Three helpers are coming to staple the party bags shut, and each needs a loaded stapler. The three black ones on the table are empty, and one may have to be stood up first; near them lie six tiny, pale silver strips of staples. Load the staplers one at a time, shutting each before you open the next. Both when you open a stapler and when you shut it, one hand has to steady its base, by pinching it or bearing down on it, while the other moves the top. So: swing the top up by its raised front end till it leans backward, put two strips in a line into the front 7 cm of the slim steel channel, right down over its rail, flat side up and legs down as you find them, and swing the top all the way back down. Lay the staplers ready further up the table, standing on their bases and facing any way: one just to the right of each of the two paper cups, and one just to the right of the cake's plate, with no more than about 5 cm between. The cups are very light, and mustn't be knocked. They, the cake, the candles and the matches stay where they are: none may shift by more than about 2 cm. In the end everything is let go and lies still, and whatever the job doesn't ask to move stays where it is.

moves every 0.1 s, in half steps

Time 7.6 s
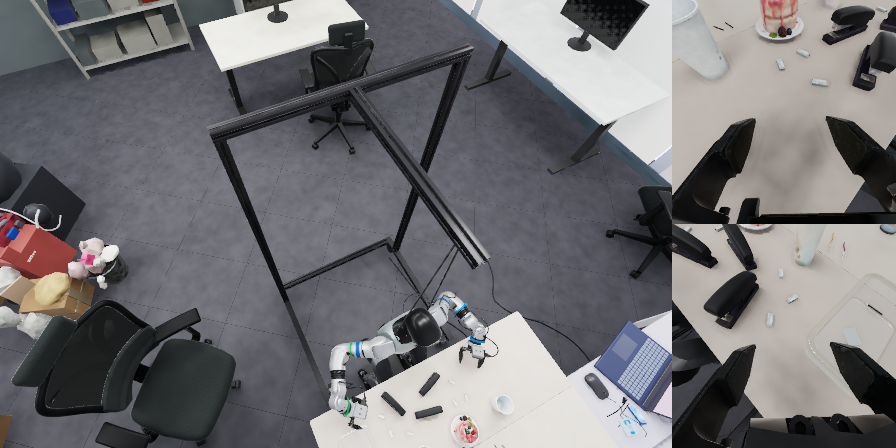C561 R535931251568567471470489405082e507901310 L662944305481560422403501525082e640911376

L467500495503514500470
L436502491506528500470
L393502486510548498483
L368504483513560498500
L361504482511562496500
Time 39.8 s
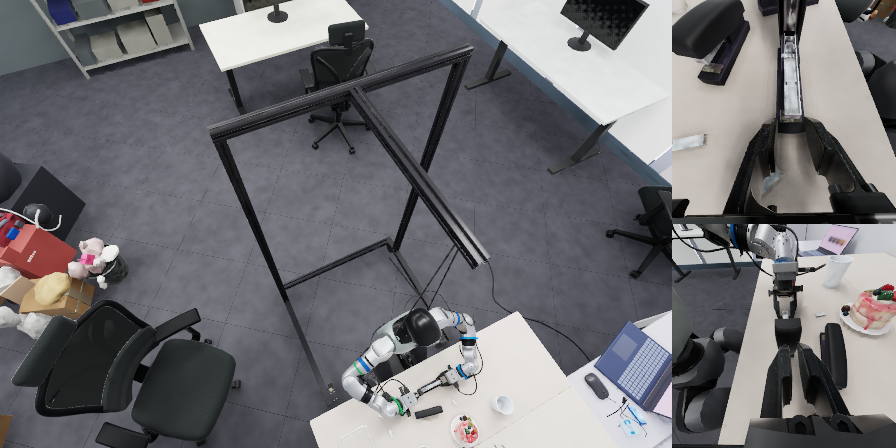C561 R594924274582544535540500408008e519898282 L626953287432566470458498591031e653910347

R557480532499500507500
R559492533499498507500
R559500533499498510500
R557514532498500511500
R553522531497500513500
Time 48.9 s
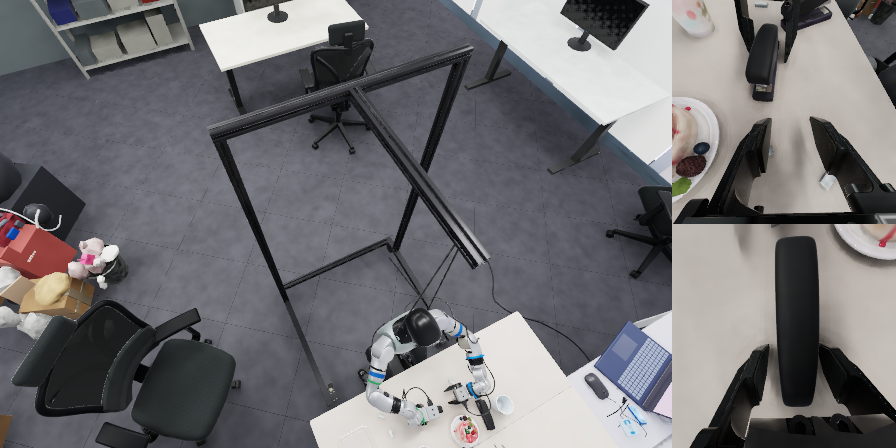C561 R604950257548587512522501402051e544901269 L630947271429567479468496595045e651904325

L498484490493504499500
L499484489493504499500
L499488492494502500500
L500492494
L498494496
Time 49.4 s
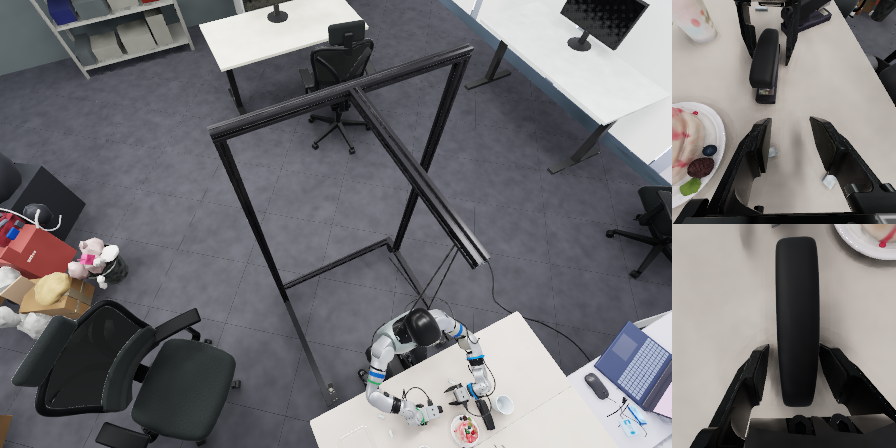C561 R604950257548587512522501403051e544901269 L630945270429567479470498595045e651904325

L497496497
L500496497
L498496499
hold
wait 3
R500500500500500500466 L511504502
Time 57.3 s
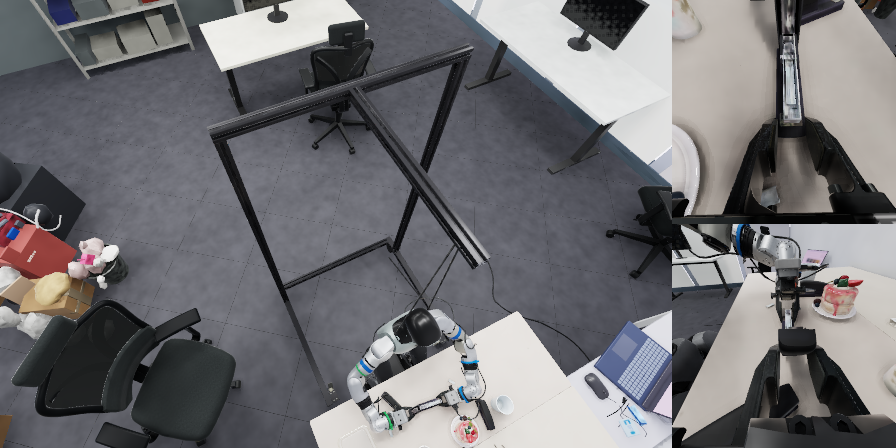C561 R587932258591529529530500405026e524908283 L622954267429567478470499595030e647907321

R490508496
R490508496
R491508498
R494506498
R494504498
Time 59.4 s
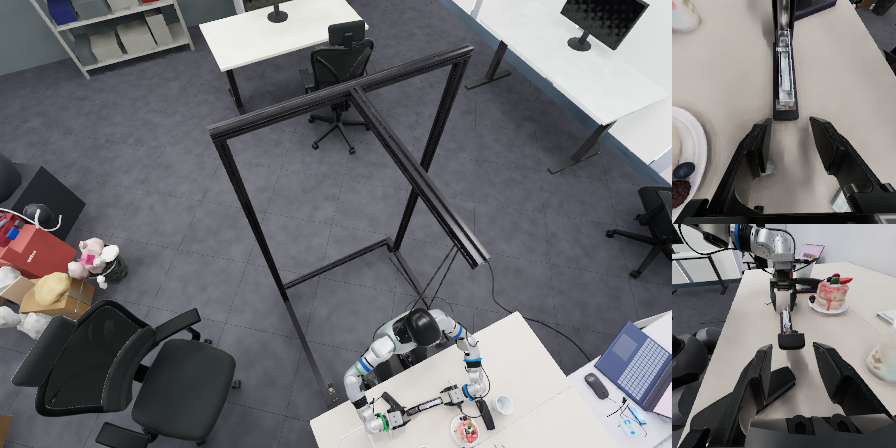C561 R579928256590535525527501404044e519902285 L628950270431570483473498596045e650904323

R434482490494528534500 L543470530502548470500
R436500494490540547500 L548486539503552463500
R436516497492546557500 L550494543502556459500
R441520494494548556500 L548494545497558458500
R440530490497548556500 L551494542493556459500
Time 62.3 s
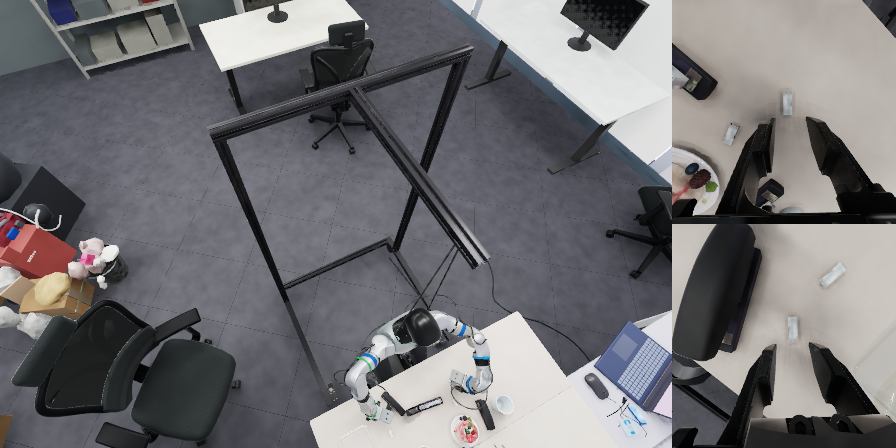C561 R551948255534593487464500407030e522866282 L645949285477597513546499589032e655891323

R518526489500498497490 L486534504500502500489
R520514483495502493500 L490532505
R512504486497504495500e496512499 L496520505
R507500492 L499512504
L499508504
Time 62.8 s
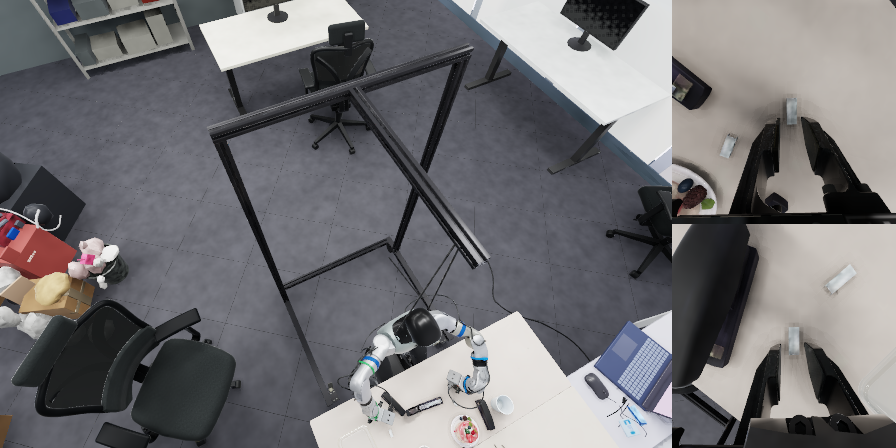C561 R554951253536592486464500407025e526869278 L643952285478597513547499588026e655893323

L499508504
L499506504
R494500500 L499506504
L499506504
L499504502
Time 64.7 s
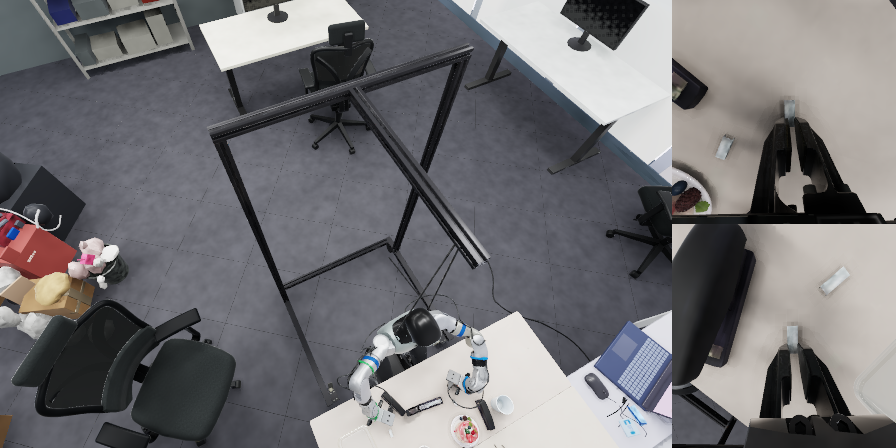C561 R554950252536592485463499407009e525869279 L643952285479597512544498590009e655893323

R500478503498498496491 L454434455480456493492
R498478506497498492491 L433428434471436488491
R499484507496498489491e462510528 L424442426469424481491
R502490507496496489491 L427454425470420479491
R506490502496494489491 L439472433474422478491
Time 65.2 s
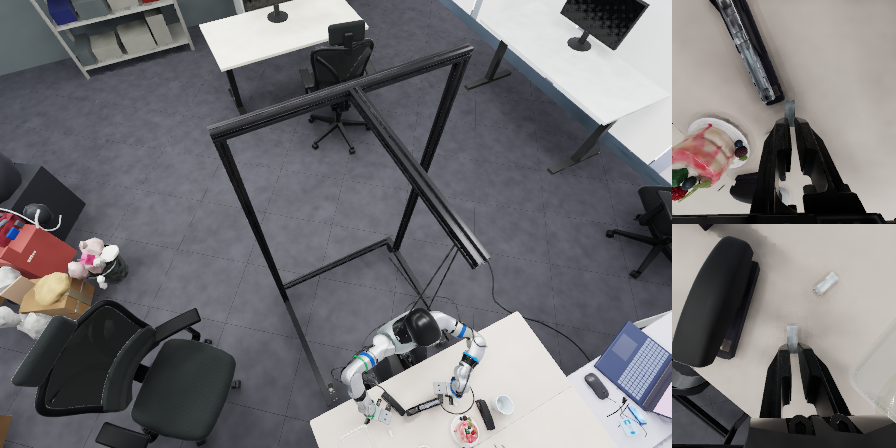C561 R552946253542589483462500408009e518869284 L628940272491599487500513599009e653888318

R511486496494494489491 L458482439477426475491
R508492499497496495491 L478500462484444478491
R506496500 L492516482490462484491
R506496500 L508510491492478491491
R506496500 L505502494494492495491
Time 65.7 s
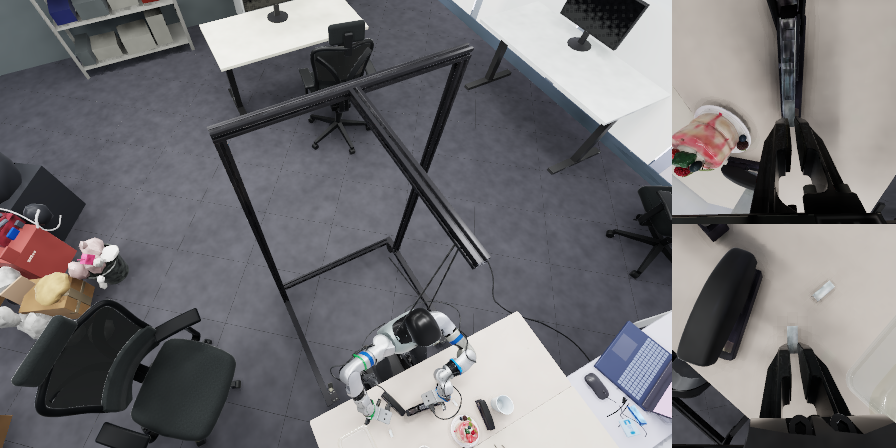C561 R553945253545587481463499407009e517870286 L621942268507598479472522593009e642891307

R506496500 L507496492494496498491
R504498501 L502496494
L501496493
L500494494
L500496494
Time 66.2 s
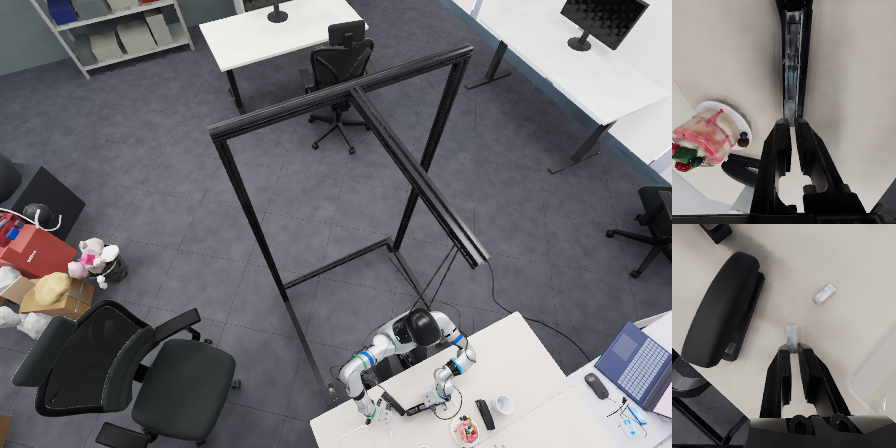C561 R554945253546587482464500407009e517870286 L622941267509597478471523593009e642892307

L498496496
L500498497
hold
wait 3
L504508498498502499491
L505514497497502497491
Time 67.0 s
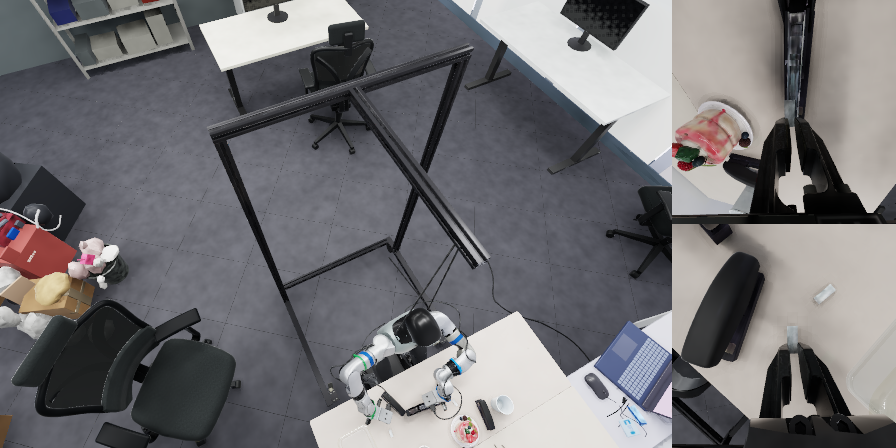C561 R554945253546587482464500407009e517870286 L622942267509597477471525592009e642892307

L505514497497502495491
L506510500
L503510503
L502510504
L501510508
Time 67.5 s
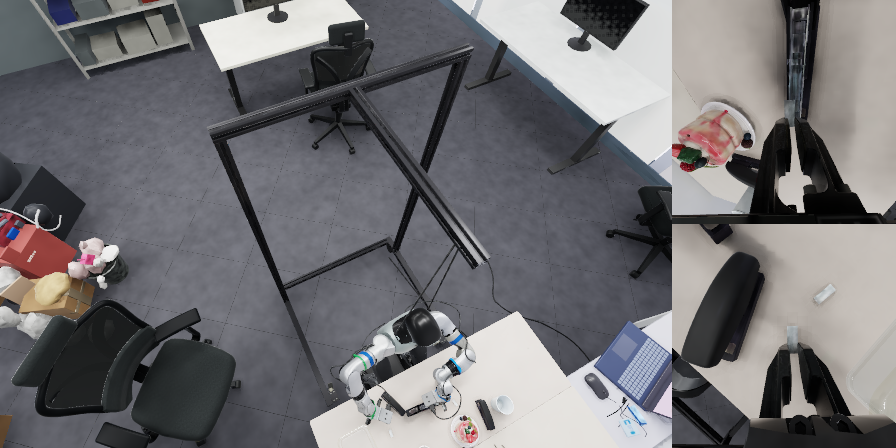C561 R554945253546587482464500407009e517870286 L623943266510596474472528592009e642893308

L499510510
L498510514
L498510514
L498510517
L499508513
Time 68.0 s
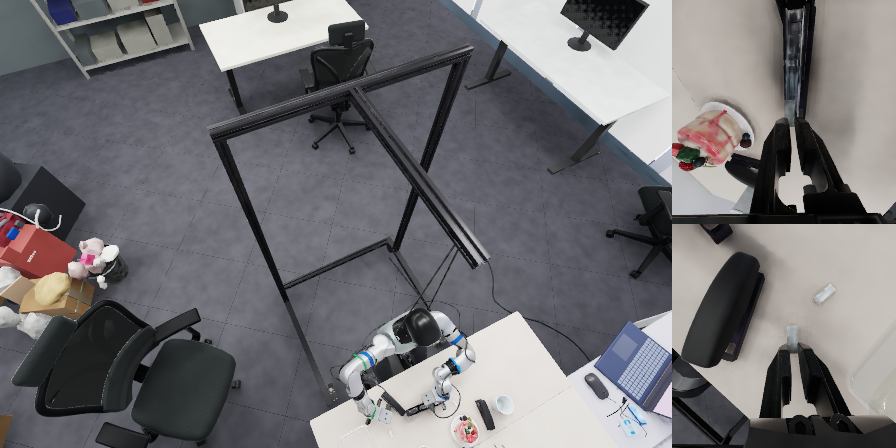C561 R554945253546587482464500407009e517870286 L622943267510596473472528592009e642893308

L501508511
L502506507
L502506504
L502506504
L502506504
L502506504
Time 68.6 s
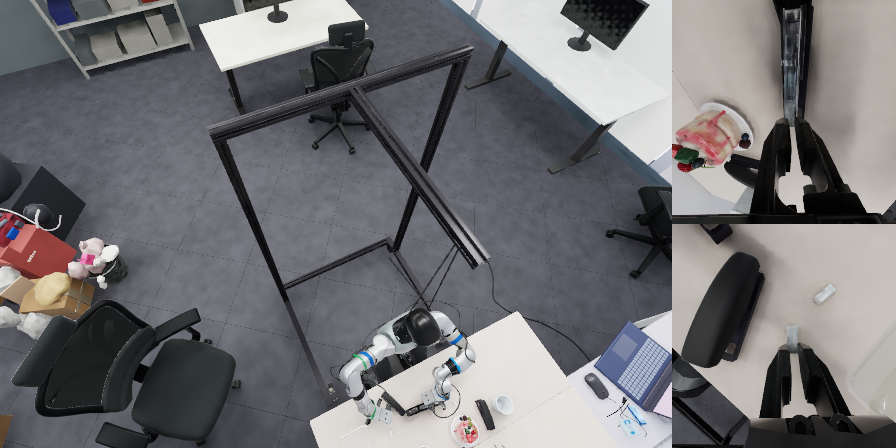C561 R554945253546587482464500407009e517870286 L622943267510596474473528592009e642893308

L502504504
L502504504
L502504504
L502504504
L502504504
L502504504
L502504504
L502504504
L502504504
L502504504
L500502506
L500500506
L501502508
L501502508
L499502507
L497500500
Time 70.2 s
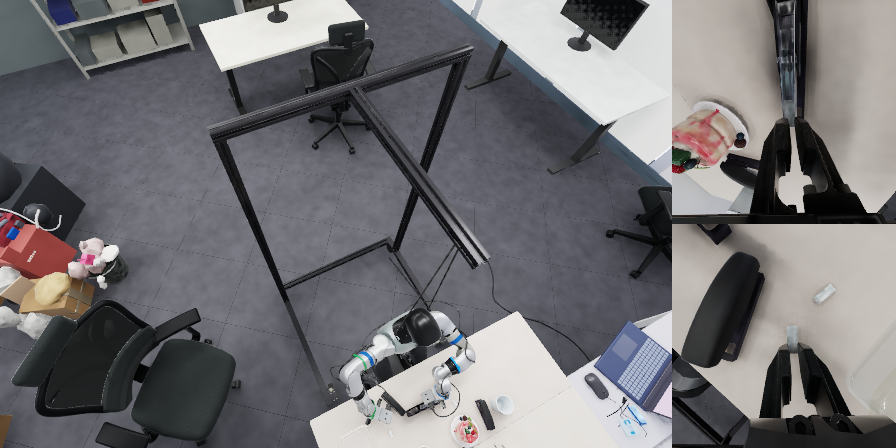C561 R554945253546587482464500407009e517870286 L622944269511596476472526592009e642894308

L498498496
L498498493
L498498496
L498498496
L498498496
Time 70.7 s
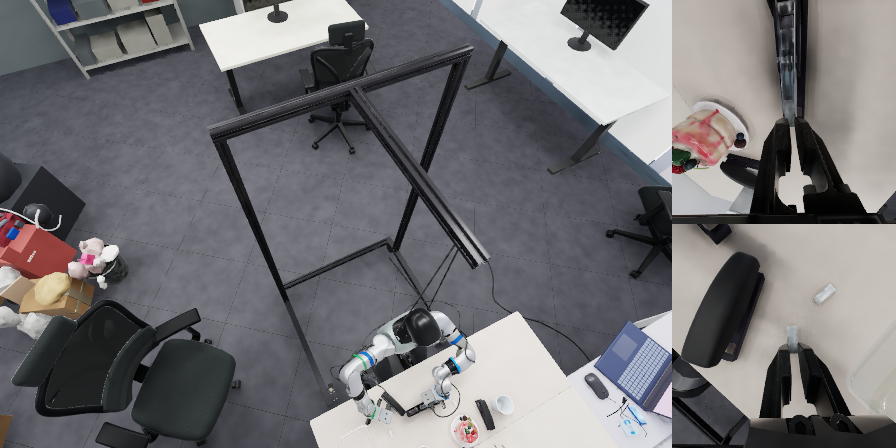C561 R554945253546587482464500407009e517870286 L623944268511596476472526592009e642894308

L498498496
L498498496
L498498496
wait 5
R522474496504494501491 L497498500499500502514
R545448491509486505491 L499498502499500502511
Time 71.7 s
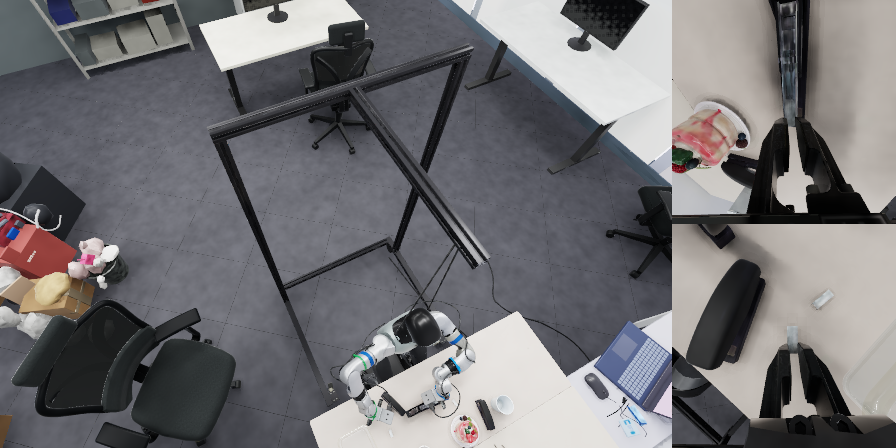C561 R556942252546587483466499406009e518869285 L622944268511596475472527592016e643894309

R573416487514476512491 L509480505500498506508
R587402489520472517491 L522464511502496510500
R600394489521468518491 L534464516500488527500
R579414498512474508491 L533476521499484544500
R554432486497488495491 L517488514498490536500
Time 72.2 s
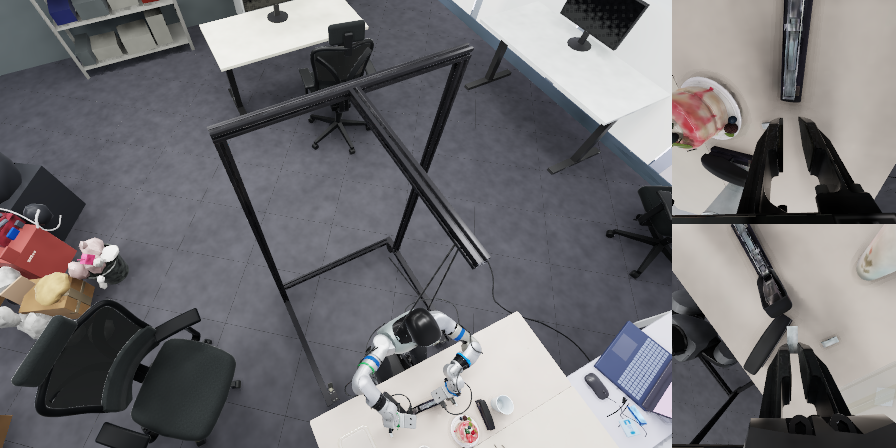C561 R573926252536593506488511401009e528867278 L630941272497597477459519589020e650893316

R537444479488494489491 L497486500495500517500
R514478491494498495491 L491488495496504505500
R507488492 L498494499
R504494495 L498496499
R503496497
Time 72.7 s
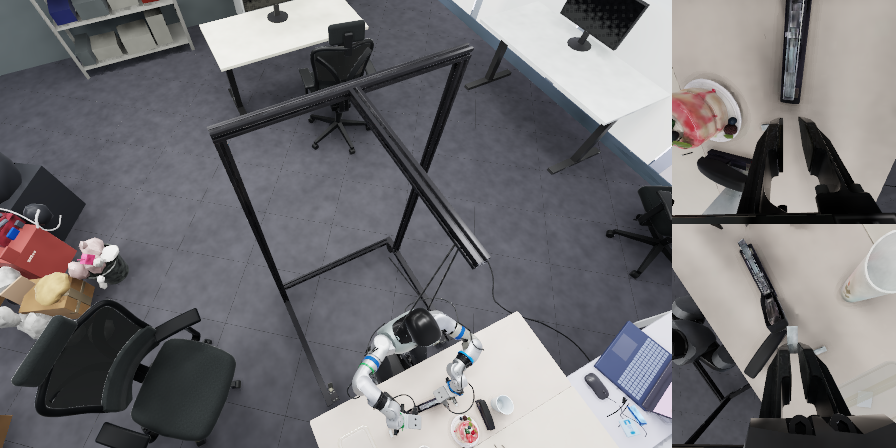C561 R576922251539592504491508401009e528867278 L629939272492597476459519589020e652894318

R503496497
hold
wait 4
R497500500e500500500
R494498498499502502491e499498502
R488494495e496496505
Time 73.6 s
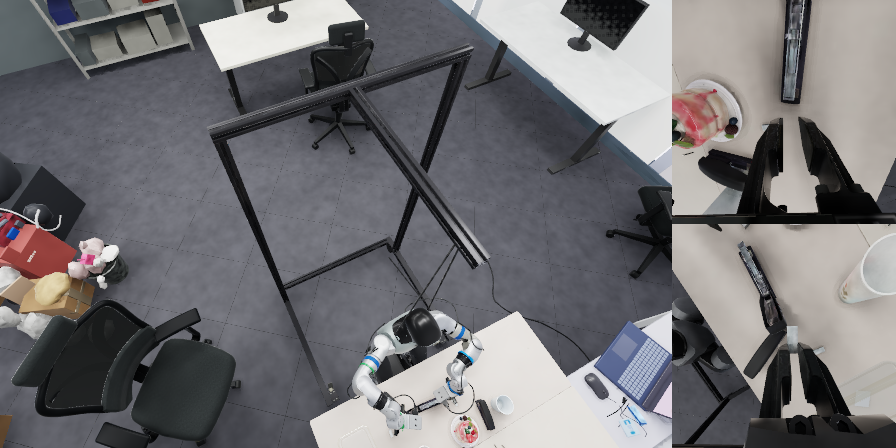C561 R576921250539592503490507401009e528867278 L629939272492597476459519589020e652894318

R483490493496504505491e495494506
R477488490495506506491e491492508
R471486488495506506491e488490511
R465486488495508506491e485488514
R460486488495510506491e484490515
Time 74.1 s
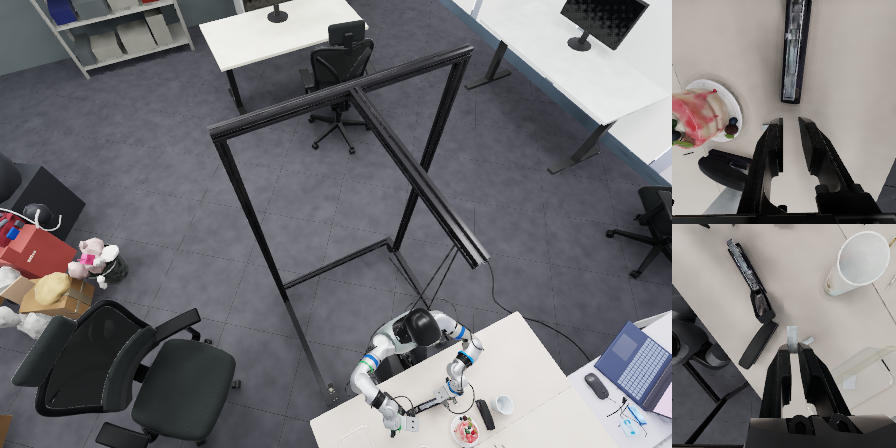C561 R571916247537593496485501401009e526865280 L629939272492597476459519589020e652894318

R455488490495510506491e480492517
R454488492495512506491e480494517
R453488493496512505491e479496518
R454492497499514504491e479498518
R455496500500514503491e477502517
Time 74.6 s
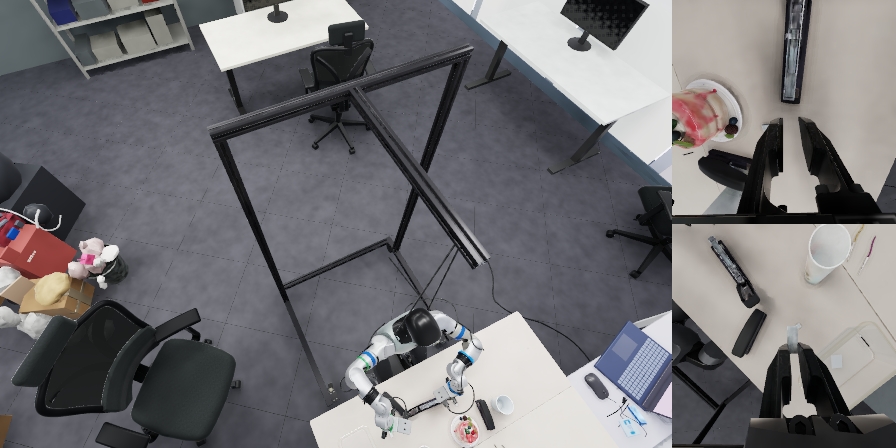C561 R562911244536592487476495403009e521864284 L629939272492597476459519589020e652894318

R458500503504512501491e478506516
R461504505504512498491e477512514
R468508509505510497491e478516513
R477510511505508494491e479518511
R489510512508504491491e485520505
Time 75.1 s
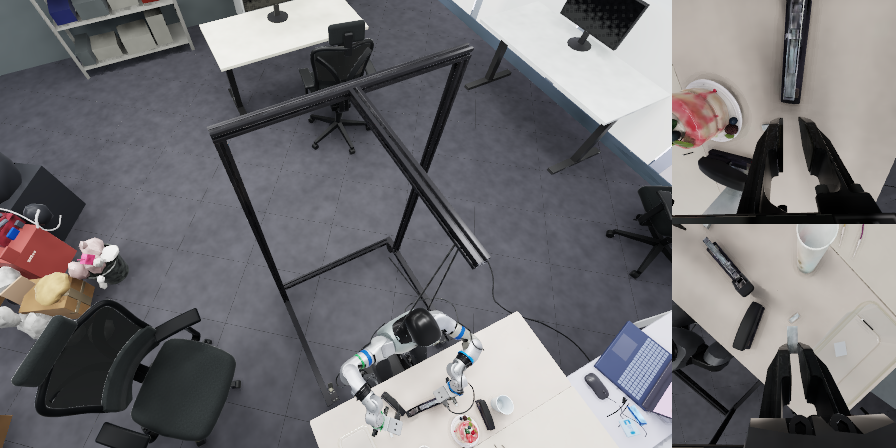C561 R555911245539591486467499406009e516868287 L629939272492597476459519589020e652894318

R501510514509500489491e489524501
R512514516511496488491e491530495
R518522521515494489491e494538489
R519542533522490493491e497542482
R514558539527490502491e504536480
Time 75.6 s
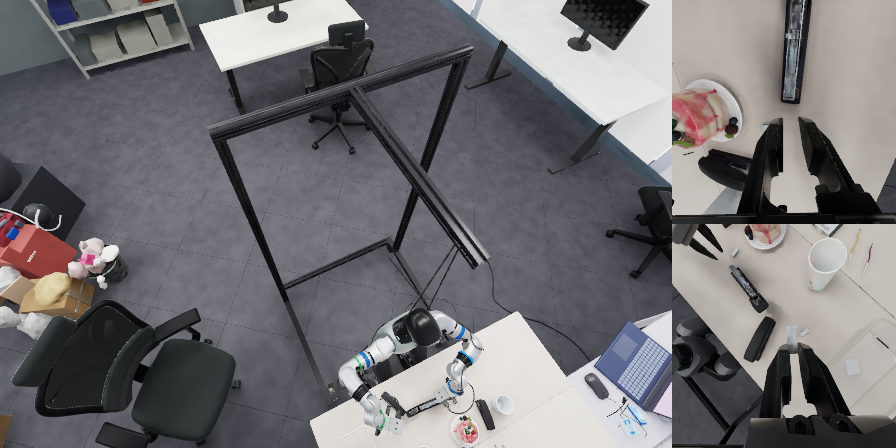C561 R561911247552585492472508404009e514874286 L629939272492597476459519589020e652894318

R526542534521484500491e508528478
R540524530514480499491e515524473
R540524533514476502491e518520473
R543520535513474503491e522514472
R543516535510472504491e525510471
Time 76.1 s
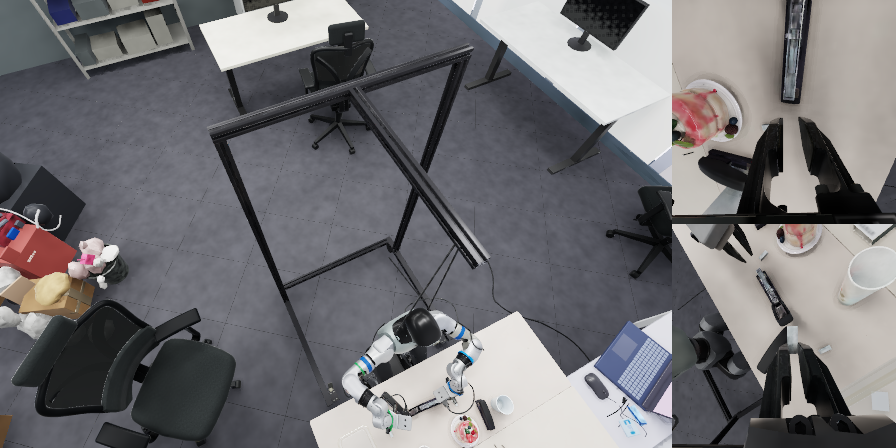C561 R572914253556582509490517402009e518880280 L629939272492597476459519589020e652894318

R542514537508472507491e528506471
R539512534505472510491e529502473
R536508534504472511491e532496472
R530506532502472513491e532492475
R526506531498472514491e533488478
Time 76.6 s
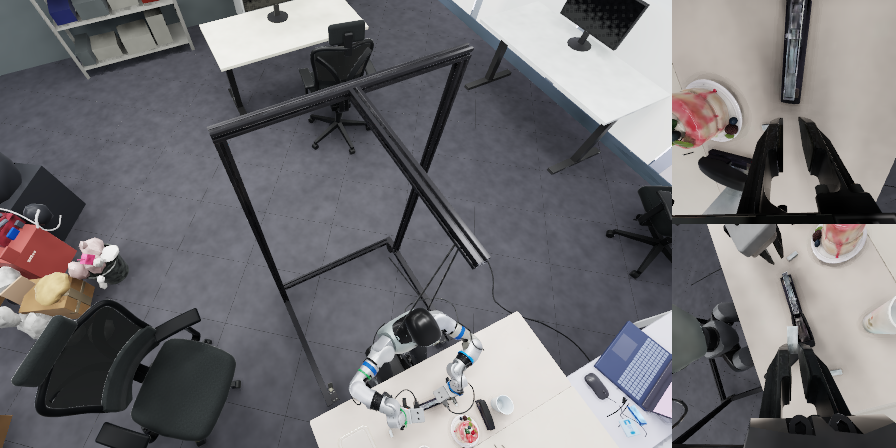C561 R582914260549584522511519402009e526879273 L629939272492597476459519589020e652894318

R522504527495474514491e530486481
R517504526495476514491e530484484
R513502522495480514491e527484487
R511502518495482514491e526484488
R507502514494484513491e524484491
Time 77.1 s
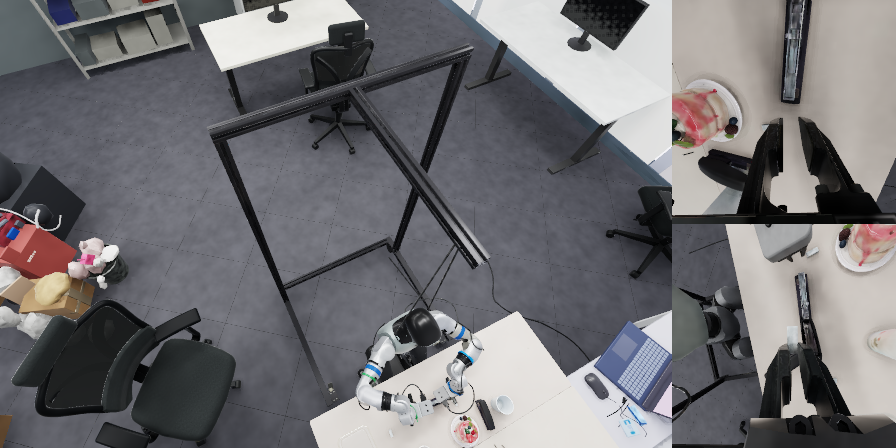C561 R587913264538589525526516405009e532876270 L629939272492597476459519589020e652894318

R504502511494486513491e518484495
R501500508494490510491e514488496
R502500507496492507491e510490498
R499502504498496506491e506494500
Re503496500
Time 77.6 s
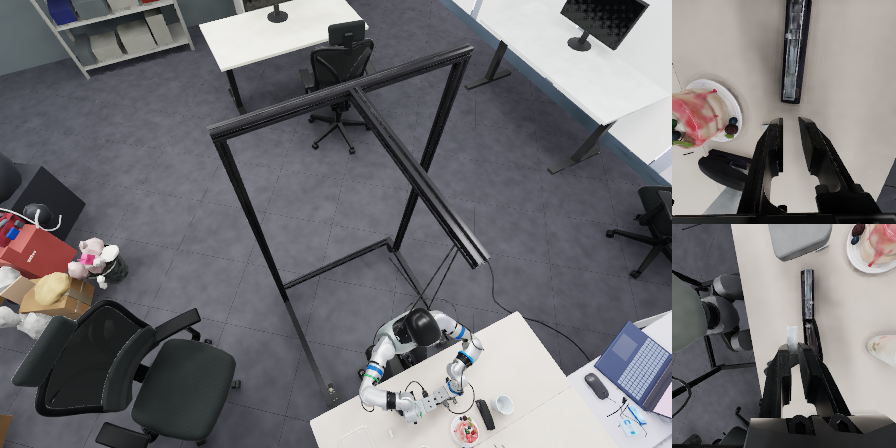C561 R587913266531592524531514406009e535874269 L629939272492597476459519589020e652894318

hold
hold
hold
hold
hold
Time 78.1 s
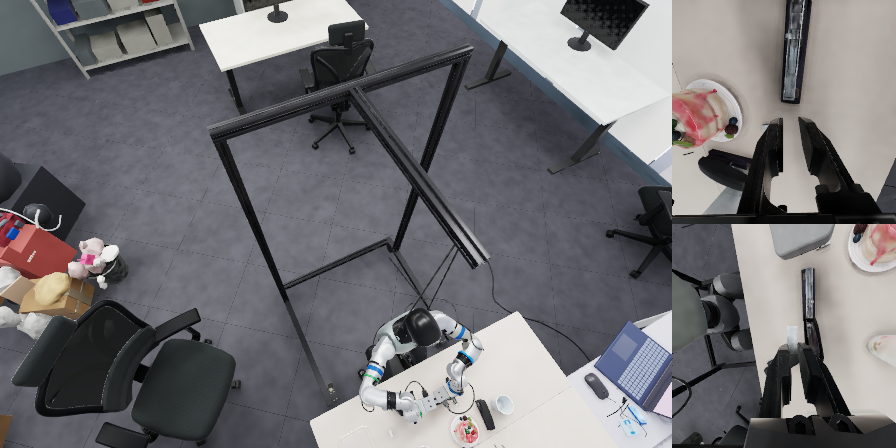C561 R587913266530592524532514406009e537874268 L629939272492597476459519589020e652894319

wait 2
R521522500501498508491 L512498508498492514500
R543546500501496514491 L522498514498486527500
R569578497502496525491 L531496522493478547500
R579594489501500533491 L533490521485474559500
R578596486499500534491 L535484518480470559500
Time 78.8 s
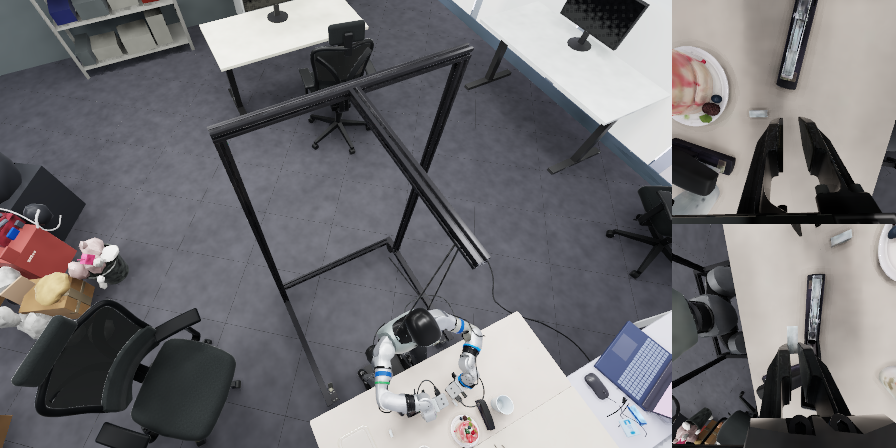C561 R601927269514595529536523409009e555879265 L636941278470591470440506580020e656899332

R565586477498504533491 L533476511475472555500
R542566473497504521491 L527478505479476543500
R525550469496504510491 L523480501479482533500
R505526473496504505491 L510484498487490518500
R499514486 L503492500493496508500
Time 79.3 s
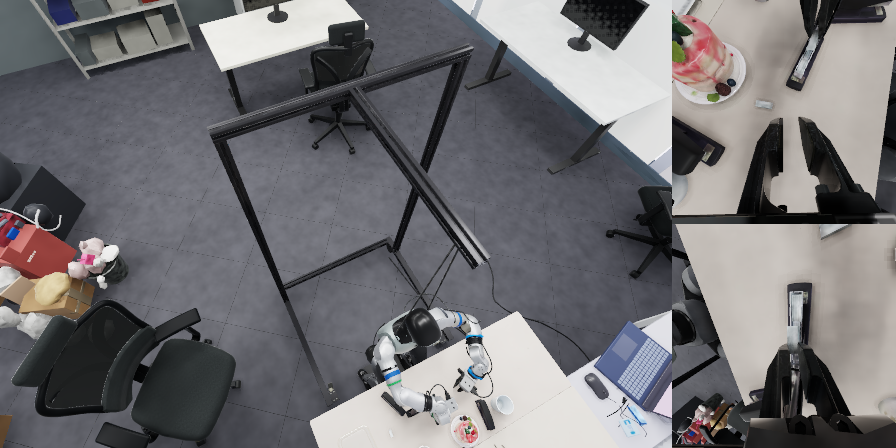C561 R610939265503596528532526409009e572885269 L641939279455576454428499569020e657904344

R495504493 L497496500
hold
L497500503
L497500503
L497502503
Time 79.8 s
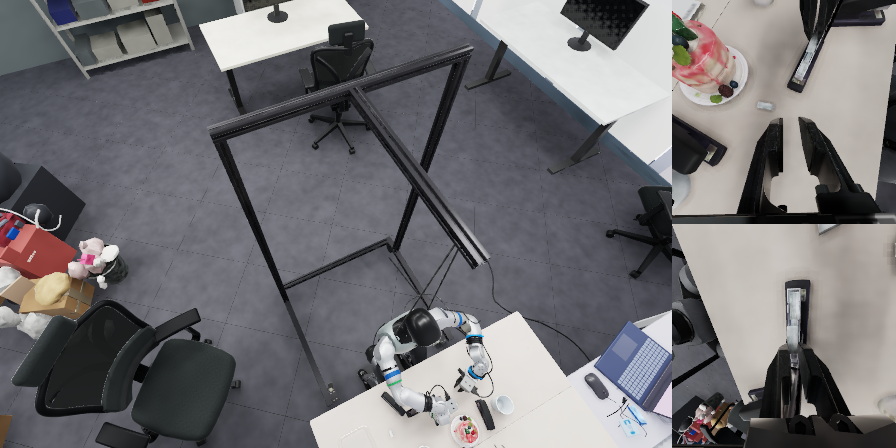C561 R610939265502596528532526409009e572885269 L641939279454576454428499569020e657904345

L497502503
hold
hold
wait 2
R497510503
R496516505501500498491
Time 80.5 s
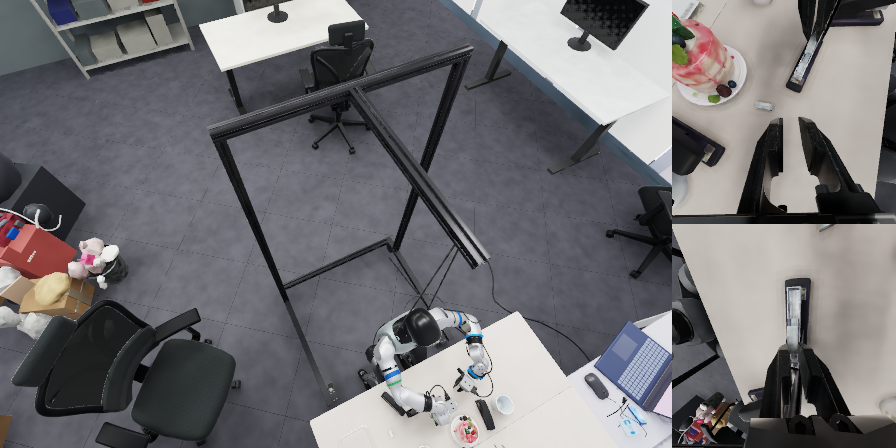C561 R609940265502596528532526409009e572885269 L640939279454576454428499569020e657904345

R499516504
R503508503
R503506503
R503506500
R503506500
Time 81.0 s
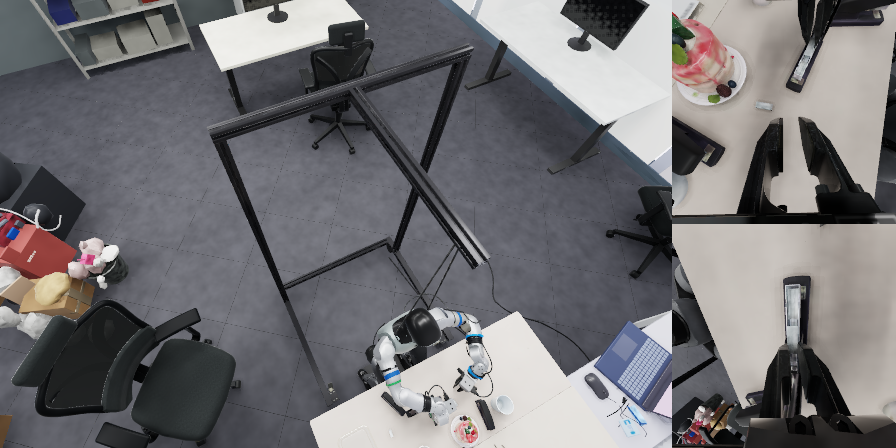C561 R609942265503596528532525409009e571887269 L640939279454576454428499569020e657904345

R503506497
R501504496
R502502494
R502502494
R502502494
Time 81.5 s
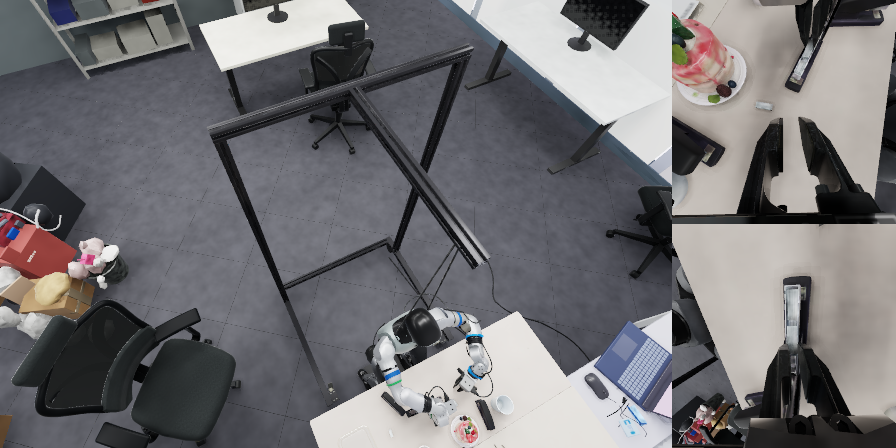C561 R610943264502596529532527409009e572887269 L640939279454576454428499569020e657904345

R503500497
R503500500e504488501
R503498503e504486501
R503500505
R502500504
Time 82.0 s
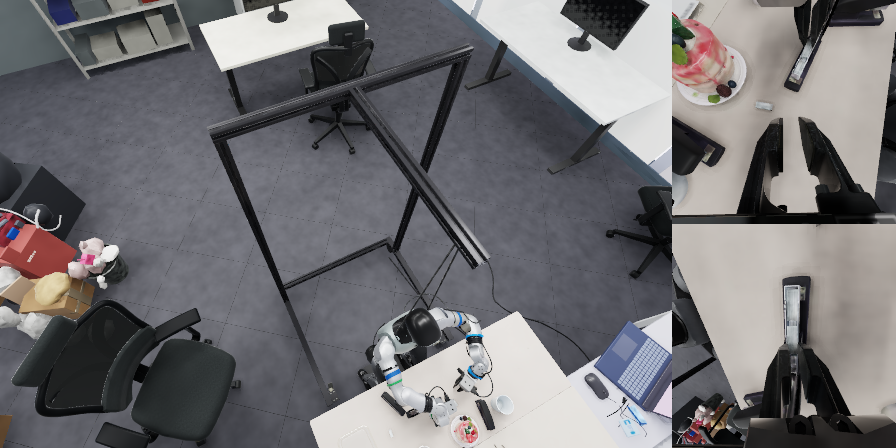C561 R610943264502596528532526409009e573886269 L640939279454576454428499569020e657904345

hold
hold
R502498501501498498514 L494504495499506502528
R502498501501498498511 L488510492497512503528
R489476501501498496507 L481518486497520503516
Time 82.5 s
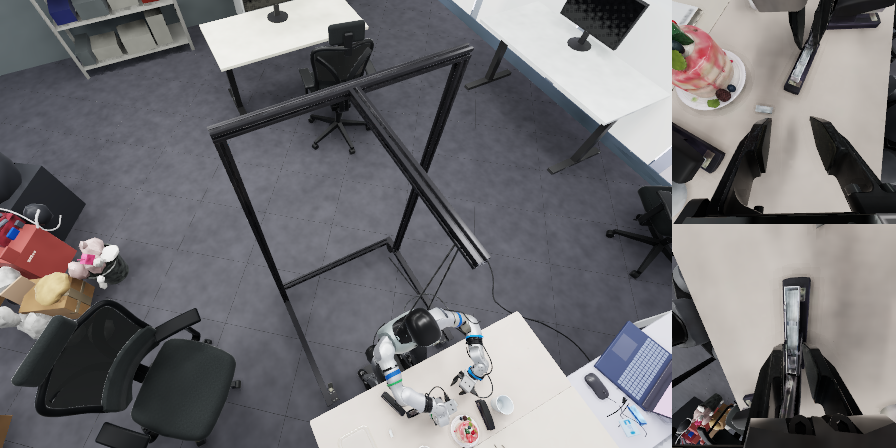C561 R610942264503596528533526409019e570885269 L639939278451574454431499572046e656904343

R473454503502498494500 L476524482497526503500
R445438532506490478500 L472528478496532505500
R425436564510480464500 L467534477496536505500
R403442580514478454500 L467534479496536505500
R400448580512480450500 L469534481496536505500
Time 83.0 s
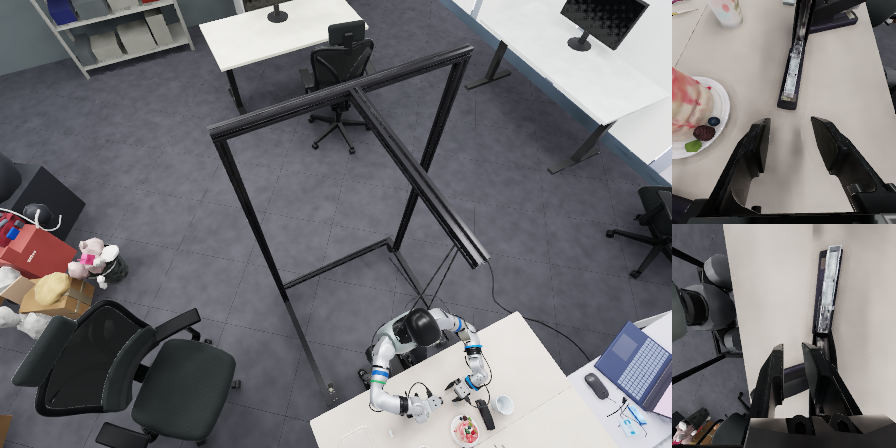C561 R591931270520592533539523411019e544879267 L632945272437569464450499586048e653908335

R393462555506492444500 L472532483499532504500
R391472540500500442500 L472530483500528503500
R408486505499508435500 L475530489500520500500
R431490479499510425500 L475528492500514500500
R490504435505512419500 L478524494501510498500
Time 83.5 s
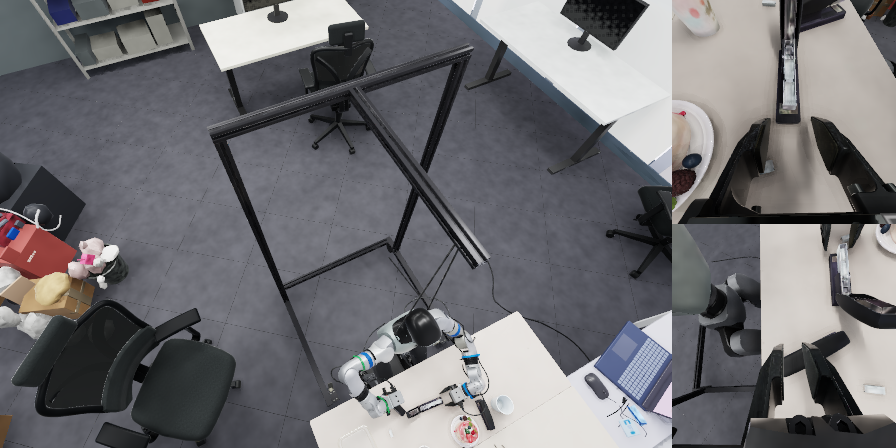C561 R567929272560573533539509408019e516873285 L626950269430566473463498593048e649910327

R526514403508514422500 L478520494500508497500
R553522397511512435500 L481518494
R544524398509516450500 L481514494
R537522434505512470500 L487510497
R530520460500510484500 L493506499
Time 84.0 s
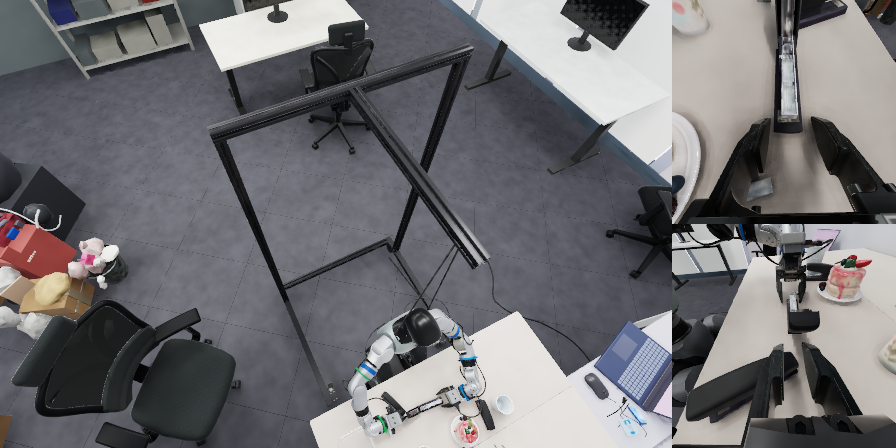C561 R579935255586538533535502406019e525894275 L623953268430566475465498594048e647911325

R512510484498506496500 L494504500
R504504493 L493502499
R495498496 L492502501
R495498496 L492502501
R494498498 L496500499
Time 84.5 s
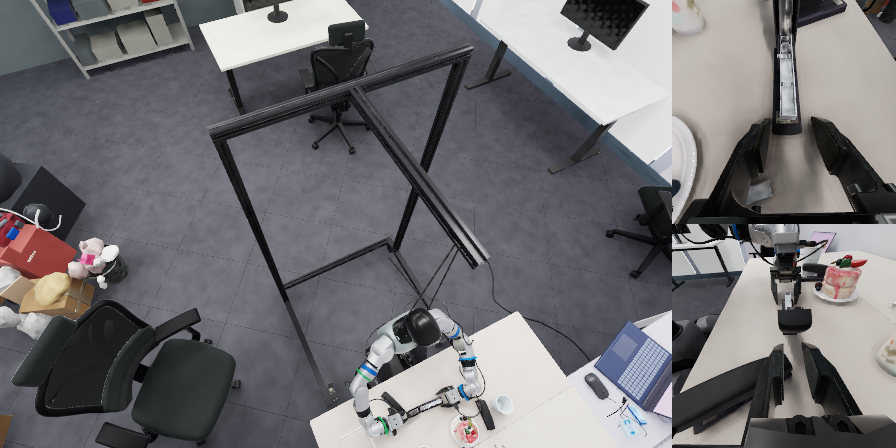C561 R580936254587537532534501406019e527896275 L623954268430567476466498594048e647911325

R494500498
R496500499
hold
hold
hold
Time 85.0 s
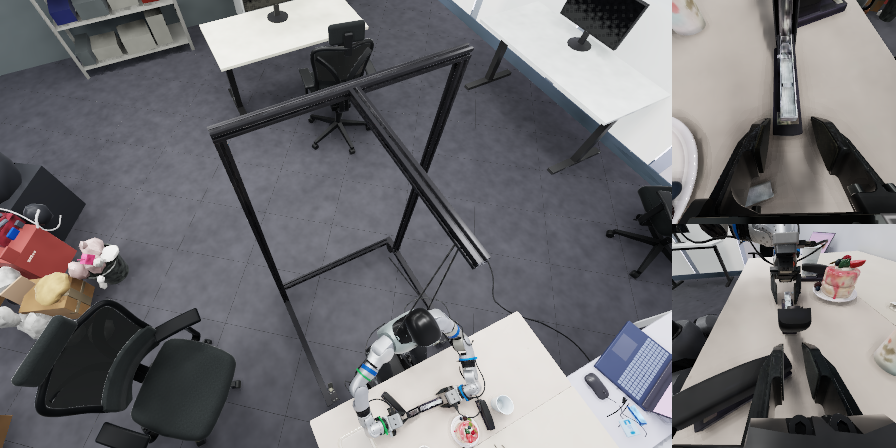C561 R580936254588537531533501406019e527896275 L623954268430567476466499594048e647911324

hold
R500500500500500500489 L498502499500500500470
R500500500500500500489 L500502497502500501470
R513480501499500502495 L501502496502500501483
R526458501499500504500 L501504496502500501488
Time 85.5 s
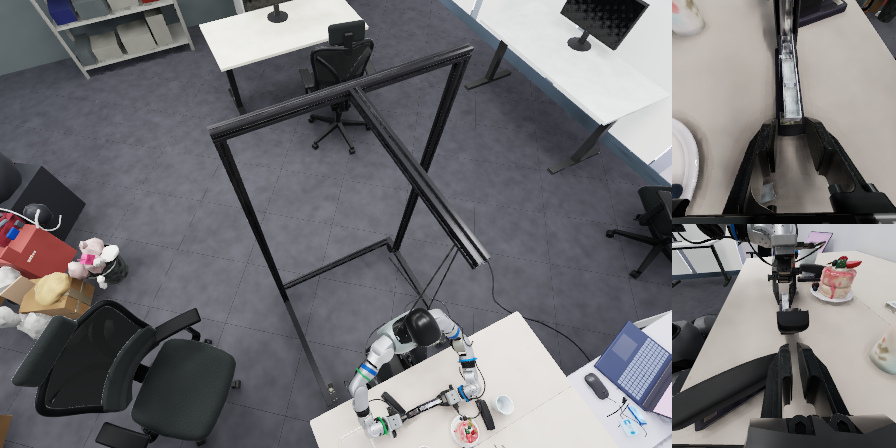C561 R580934253588538529532500405008e526895275 L623954267429567477467498594031e646910323

R538450512499498507500 L501504498500498500488
R544458523501496508500 L502504501500498500488
R553464528501496508500
R557470529498496509500 L500504503
R560478529498496509500 L500504503
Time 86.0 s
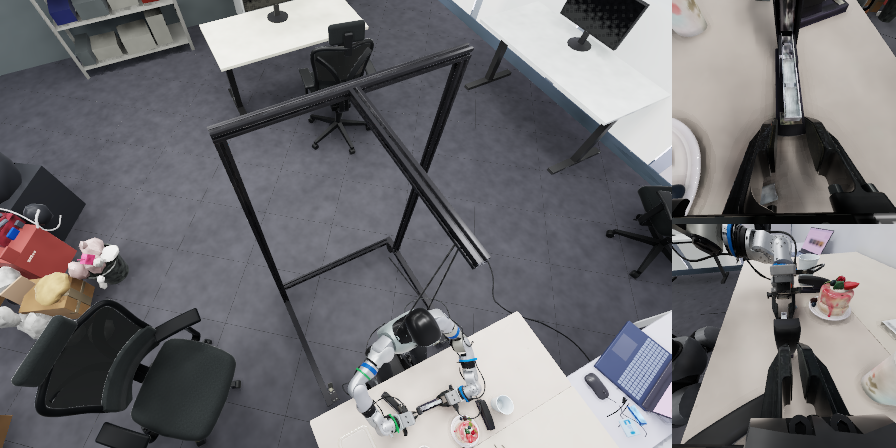C561 R591924256586543529532500405008e525886274 L623954267430567476467499594031e646910323

R560486529496498510500 L500504503
R563494528498498511500
R564502530498496511500
R563512528496496510500
R561518527495498512500
